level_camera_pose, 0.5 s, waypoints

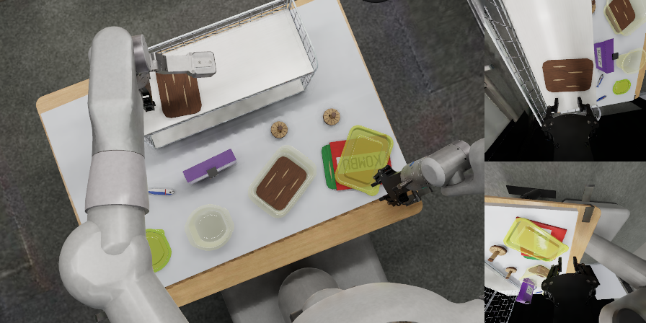R 319 1303 38, -24 96 -16, 47 -3 -88, 29. L -189 1147 235, 1 100 1, 19 1 -98, 49. Camera 1378, 0 100 8, 100 0 0
R580826259476596484547497412029 L453787309501600501519501402049

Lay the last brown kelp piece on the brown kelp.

L453790309501600501519500402050
